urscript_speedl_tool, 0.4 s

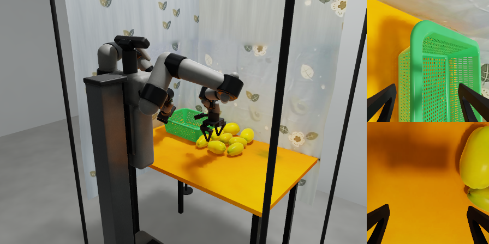R 149 582 1378, 0 100 2, 64 -1 77, 89. L -96 589 1712, 6 60 80, 48 -72 51, 72. Camera 720, 0 34 94, 100 0 0

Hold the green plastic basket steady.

speedl(in_tool([0.010, 0.110, 0.019, 0.14, 0.23, 0.00]), a=5) # right
rq_move(3) # right
speedl(in_tool([0.006, -0.007, 0.053, 0.02, 0.02, -0.02]), a=5) # left
rq_move(109) # left
